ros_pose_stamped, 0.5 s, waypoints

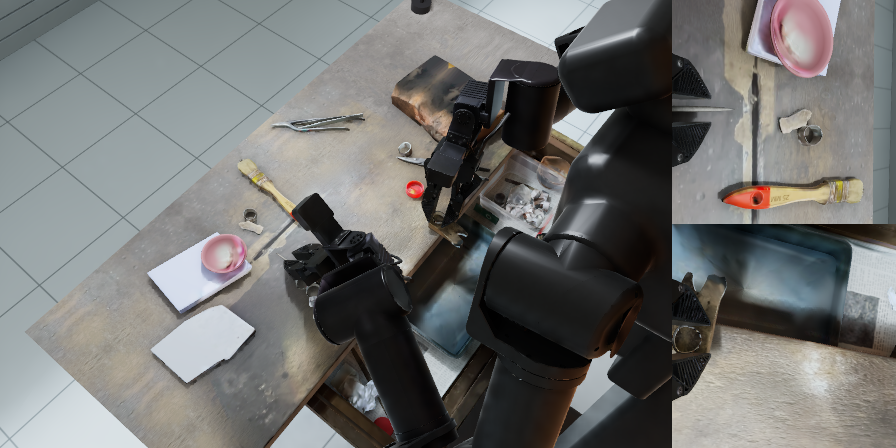R 273 -50 33, -5 24 -97, 97 23 0, 22. L 420 192 19, 68 1 -73, 3 -100 0, 18. Camera -15 588 1026, 36 -42 -83, -76 -65 0
right_pose: {position: {x: 0.2730, y: -0.0503, z: 0.0327}, orientation: {x: -0.617, y: -0.777, z: -0.078, w: 0.097}}
right_gripper: {position: 0.0219}
left_pose: {position: {x: 0.4205, y: 0.1923, z: 0.0189}, orientation: {x: -0.930, y: -0.013, z: -0.367, w: 0.003}}
left_gripper: {position: 0.0182}

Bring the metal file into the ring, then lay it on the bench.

right_pose: {position: {x: 0.2717, y: -0.0500, z: 0.0319}, orientation: {x: -0.616, y: -0.778, z: -0.079, w: 0.098}}
right_gripper: {position: 0.0416}
left_pose: {position: {x: 0.4205, y: 0.1923, z: 0.0189}, orientation: {x: -0.930, y: -0.014, z: -0.367, w: 0.003}}
left_gripper: {position: 0.0000}
